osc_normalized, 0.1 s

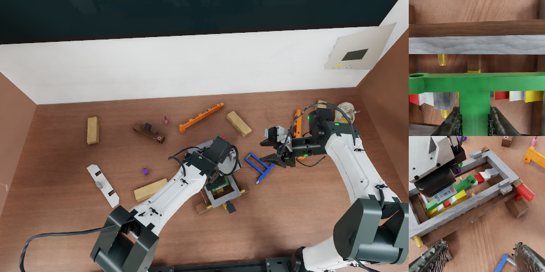R 343 -169 213, 19 79 -58, 97 -24 0, 50. L 314 -6 115, 26 -19 -95, -92 -34 -18, 20. Camera 57 43 865, 48 -3 -88, -7 -100 -1

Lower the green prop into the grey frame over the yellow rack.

[0.000, 0.000, 0.000, 0.000, 0.000, 0.000, -0.10, 0.000, 0.000, 0.000, 0.000, 0.000, 0.000, 1.00]
